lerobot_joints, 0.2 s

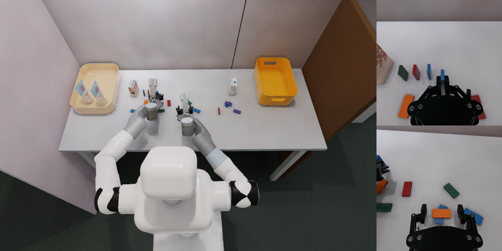R joints 26 5 -42 -89 48 40 -51, 582 -42 55, 84 4 -54, 5 -100 0, 60. L joints -50 22 59 -69 -71 25 41, 693 126 51, 86 -1 -51, -2 -100 -1, 6. Camera -193 -46 1184, 50 -1 -87, -3 -100 -1
{"right_j1.pos": 26.5, "right_j2.pos": 5.1, "right_j3.pos": -42.1, "right_j4.pos": -89.2, "right_j5.pos": 48.4, "right_j6.pos": 40.1, "right_j7.pos": -51.4, "right_grip.pos": 87, "left_j1.pos": -49.9, "left_j2.pos": 21.9, "left_j3.pos": 59.4, "left_j4.pos": -68.7, "left_j5.pos": -70.6, "left_j6.pos": 24.9, "left_j7.pos": 41.0, "left_grip.pos": 9}

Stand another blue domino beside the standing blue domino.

{"right_j1.pos": 26.8, "right_j2.pos": 5.5, "right_j3.pos": -43.4, "right_j4.pos": -89.0, "right_j5.pos": 50.0, "right_j6.pos": 38.7, "right_j7.pos": -52.6, "right_grip.pos": 86, "left_j1.pos": -50.4, "left_j2.pos": 21.0, "left_j3.pos": 59.8, "left_j4.pos": -67.0, "left_j5.pos": -70.1, "left_j6.pos": 24.5, "left_j7.pos": 40.3, "left_grip.pos": 0}
